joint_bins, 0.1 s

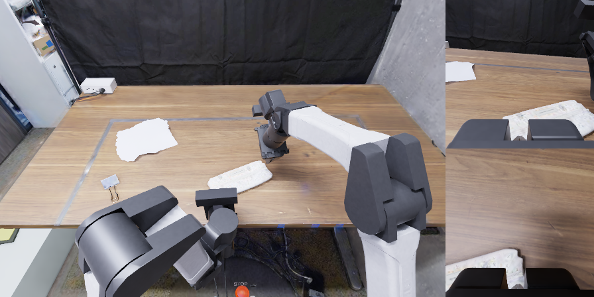R joints 18 125 105 -43 4 9, 473 -104 63, 45 7 -89, 14 -99 0, 0. L joints -46 114 30 77 -48 -9, 365 47 50, 100 3 -8, 4 -100 7, 0. Camera -12 39 633, 69 0 -72, -1 -100 -1

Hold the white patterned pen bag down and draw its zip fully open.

128 131 131 127 128 128 7 127 132 131 127 127 128 7
